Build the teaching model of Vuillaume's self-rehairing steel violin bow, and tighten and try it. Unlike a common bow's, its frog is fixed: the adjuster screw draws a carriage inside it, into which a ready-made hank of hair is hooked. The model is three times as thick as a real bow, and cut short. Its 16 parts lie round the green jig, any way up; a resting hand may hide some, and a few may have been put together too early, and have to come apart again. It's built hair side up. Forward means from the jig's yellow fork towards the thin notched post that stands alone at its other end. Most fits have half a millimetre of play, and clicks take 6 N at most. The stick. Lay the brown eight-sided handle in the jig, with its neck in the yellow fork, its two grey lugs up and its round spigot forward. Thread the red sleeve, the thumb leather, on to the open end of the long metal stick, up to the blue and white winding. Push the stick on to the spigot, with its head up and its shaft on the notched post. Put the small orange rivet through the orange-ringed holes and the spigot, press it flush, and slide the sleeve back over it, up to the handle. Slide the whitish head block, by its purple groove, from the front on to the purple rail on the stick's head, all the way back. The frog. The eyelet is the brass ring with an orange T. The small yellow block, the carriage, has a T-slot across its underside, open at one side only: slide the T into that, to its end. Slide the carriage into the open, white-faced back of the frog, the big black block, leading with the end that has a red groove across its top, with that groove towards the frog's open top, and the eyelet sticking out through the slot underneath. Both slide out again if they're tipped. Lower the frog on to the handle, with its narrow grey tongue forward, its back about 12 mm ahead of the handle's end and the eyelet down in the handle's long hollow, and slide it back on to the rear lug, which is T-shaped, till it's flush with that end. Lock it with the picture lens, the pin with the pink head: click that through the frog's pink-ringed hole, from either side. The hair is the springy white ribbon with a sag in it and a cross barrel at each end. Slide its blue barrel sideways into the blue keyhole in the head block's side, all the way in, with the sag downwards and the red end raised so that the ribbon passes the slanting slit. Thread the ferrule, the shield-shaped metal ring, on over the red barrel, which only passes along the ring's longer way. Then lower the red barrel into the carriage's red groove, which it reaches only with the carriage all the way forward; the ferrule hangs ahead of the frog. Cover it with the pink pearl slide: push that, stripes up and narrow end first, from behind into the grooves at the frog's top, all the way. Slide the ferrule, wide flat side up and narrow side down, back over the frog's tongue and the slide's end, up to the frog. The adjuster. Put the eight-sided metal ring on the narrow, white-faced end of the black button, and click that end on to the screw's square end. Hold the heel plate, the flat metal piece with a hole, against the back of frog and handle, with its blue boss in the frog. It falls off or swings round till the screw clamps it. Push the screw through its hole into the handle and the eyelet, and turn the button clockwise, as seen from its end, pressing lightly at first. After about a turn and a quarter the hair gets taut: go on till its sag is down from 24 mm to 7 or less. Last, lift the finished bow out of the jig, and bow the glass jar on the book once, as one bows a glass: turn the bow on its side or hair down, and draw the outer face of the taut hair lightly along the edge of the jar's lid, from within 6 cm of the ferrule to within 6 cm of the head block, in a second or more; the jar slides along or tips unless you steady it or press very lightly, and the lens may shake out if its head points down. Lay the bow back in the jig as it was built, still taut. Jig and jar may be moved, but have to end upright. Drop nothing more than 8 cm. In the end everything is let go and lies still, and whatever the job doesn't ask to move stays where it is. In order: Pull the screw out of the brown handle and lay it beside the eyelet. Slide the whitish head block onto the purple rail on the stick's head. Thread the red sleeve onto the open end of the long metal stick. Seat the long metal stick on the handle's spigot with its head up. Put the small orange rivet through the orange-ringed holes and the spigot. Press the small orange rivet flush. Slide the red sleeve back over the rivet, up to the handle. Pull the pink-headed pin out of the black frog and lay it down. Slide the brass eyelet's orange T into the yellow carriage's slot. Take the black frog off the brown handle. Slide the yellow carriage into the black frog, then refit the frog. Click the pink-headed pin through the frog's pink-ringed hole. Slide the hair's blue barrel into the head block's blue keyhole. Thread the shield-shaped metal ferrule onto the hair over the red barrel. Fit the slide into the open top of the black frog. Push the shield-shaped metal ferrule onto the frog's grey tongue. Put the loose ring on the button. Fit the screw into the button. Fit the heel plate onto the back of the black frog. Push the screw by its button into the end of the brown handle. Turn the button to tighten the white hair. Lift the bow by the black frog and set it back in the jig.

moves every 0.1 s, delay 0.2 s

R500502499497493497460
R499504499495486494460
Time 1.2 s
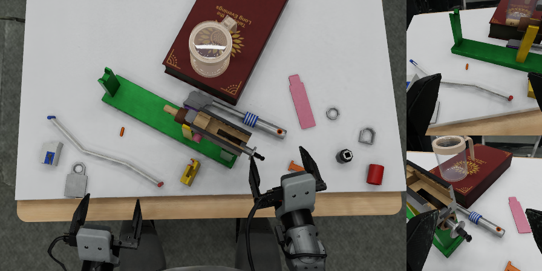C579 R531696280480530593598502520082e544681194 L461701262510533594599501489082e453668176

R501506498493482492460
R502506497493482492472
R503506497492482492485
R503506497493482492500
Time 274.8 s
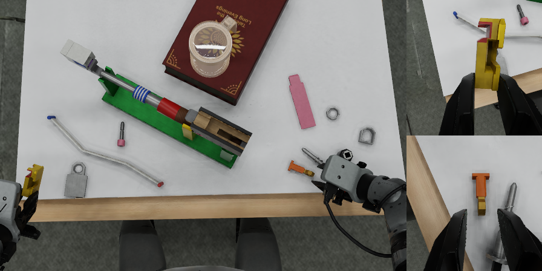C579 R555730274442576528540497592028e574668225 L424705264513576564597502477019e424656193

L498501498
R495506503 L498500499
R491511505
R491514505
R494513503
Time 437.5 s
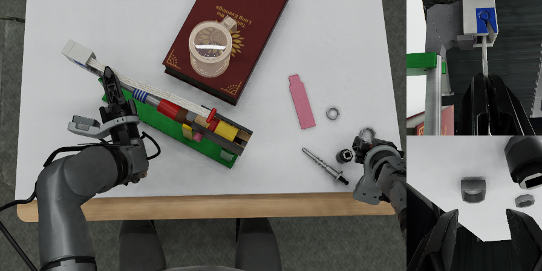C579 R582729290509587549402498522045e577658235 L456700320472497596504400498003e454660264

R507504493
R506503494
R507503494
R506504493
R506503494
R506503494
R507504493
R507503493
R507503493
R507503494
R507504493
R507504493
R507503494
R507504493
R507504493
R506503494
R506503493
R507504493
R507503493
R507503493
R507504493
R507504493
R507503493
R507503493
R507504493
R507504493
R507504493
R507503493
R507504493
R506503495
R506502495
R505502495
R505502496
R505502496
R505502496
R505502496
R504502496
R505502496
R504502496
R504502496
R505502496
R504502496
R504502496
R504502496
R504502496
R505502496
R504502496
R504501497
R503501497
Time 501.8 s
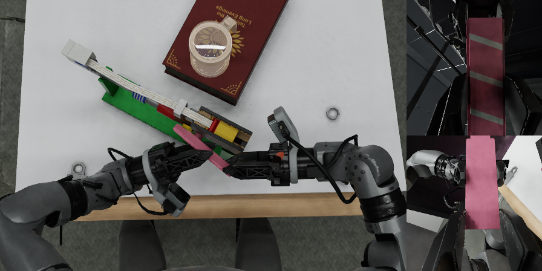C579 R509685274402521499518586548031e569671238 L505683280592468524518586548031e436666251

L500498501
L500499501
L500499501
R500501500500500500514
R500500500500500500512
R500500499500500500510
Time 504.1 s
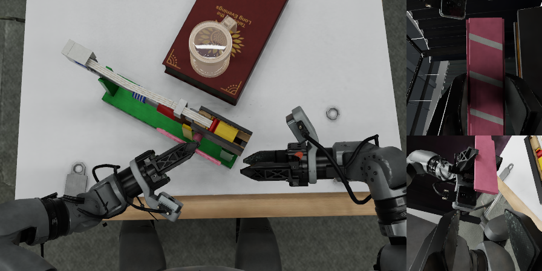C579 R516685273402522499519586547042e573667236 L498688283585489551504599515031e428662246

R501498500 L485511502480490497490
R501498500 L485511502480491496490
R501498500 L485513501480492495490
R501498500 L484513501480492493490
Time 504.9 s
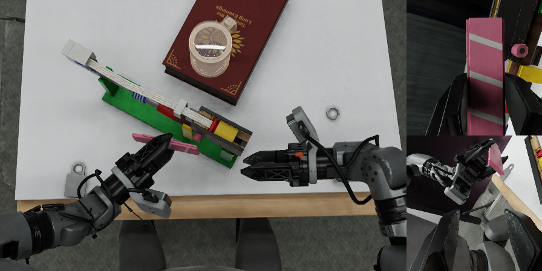C579 R516684273402521499518586547042e573667236 L487695287571511569514595471031e424659241

L480515502480499488490
L481514502481500488490
L486510501487500492490
L488509500489501492490
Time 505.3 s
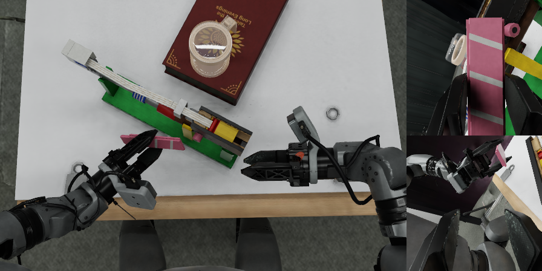C579 R516684273402521499518586548042e573667236 L479701289571518568528581449031e423658240

L490509499489502492490
L489510499488502492490
L491507498491502495490
L492506498492502495490
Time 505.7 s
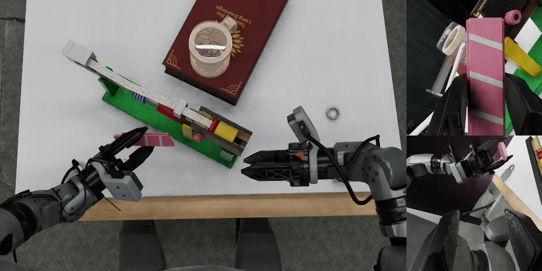C579 R516684273402521499518586548042e573667236 L476703289574520565533573440031e424659240

L493507498492502495490
L492507499491501494490
L491507499491501495490
L492506499492501496490
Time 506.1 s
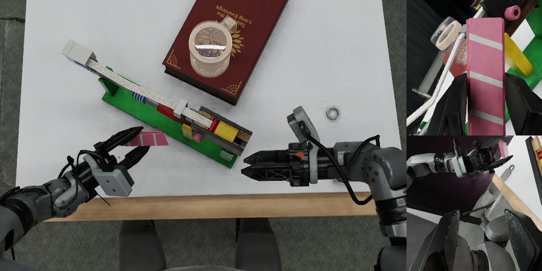C579 R516684273402521499518586548042e573667236 L474705290577521561536565433031e424660241

L494505498495501497490
L496503498
L497502498
L497502498
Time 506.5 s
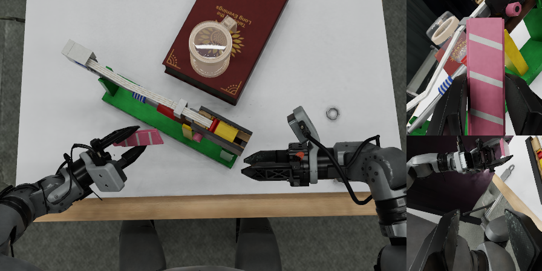C579 R516684273402521499518586548042e573667236 L473706290578521558538559428031e425662241

L497503498
L498503498
L498503497
L498502497
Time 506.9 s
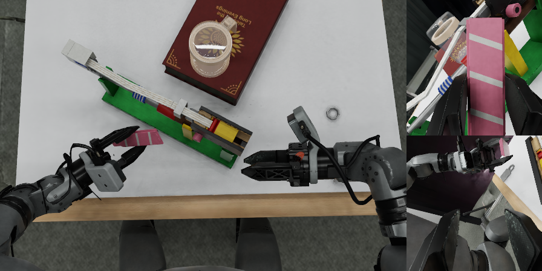C579 R516684273402521499518586548042e572668236 L473706290579521558538558428031e425662241

L498503497
L497503498
L497503498
L497503498
L498502497
L498502497
L498502498
L498502498
L498502498
L498502498
L498502498
L498502498
L498502498
L498502498
L498502498
L498502498
L498502498
Re492513500 L498502498
Re483525501 L498501499
hold
R503501501
R502501500
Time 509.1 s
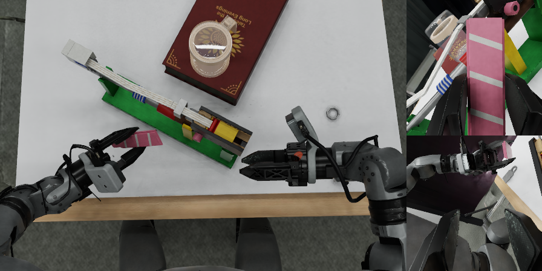C579 R515684274402519500517586548042e569671236 L472706290579521558538558428031e425662241

hold
R498499499
R498499499
R498499498
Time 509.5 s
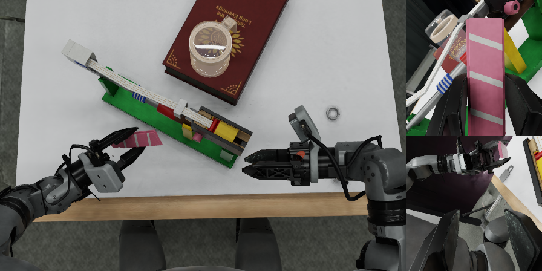C579 R516684274402521500519586547042e568673236 L472706290578522558538558428031e425662241

R498499499
R498499499
R498500498
R498500499
R498500498
R498500498
R498500499
R498500499
R498500499
R498500499
R498500499
R498500499
R498500499
R498500499
R498500499
hold
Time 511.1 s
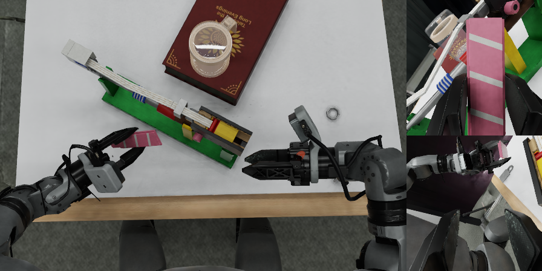C579 R516684274402521500518586547042e568673236 L472706289578522558538558428031e425662241

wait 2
R496501501508497498500
R492502502514494495500
R489502503519492493500
R489503503520492493500
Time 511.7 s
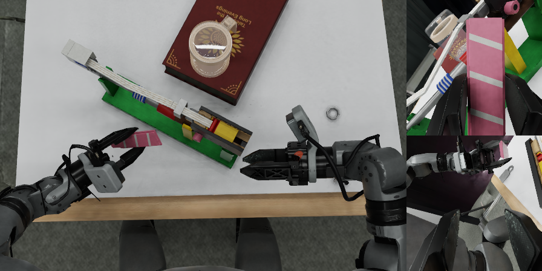C579 R515684274402522499518584552042e568673237 L472706289578522558538558428031e425662241

R489504503520491493500
R489504504520491493500
R489503504520492493500
R489503504520492493500
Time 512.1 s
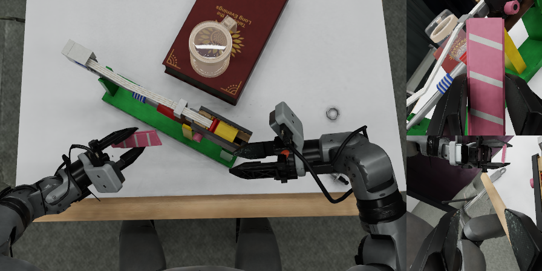C579 R511685275405530495518567572042e568672239 L472706289578522558538558428031e425662241

R489503504520492493500
R489504505520492493500
R488504505520492493500
R487503506520492493500
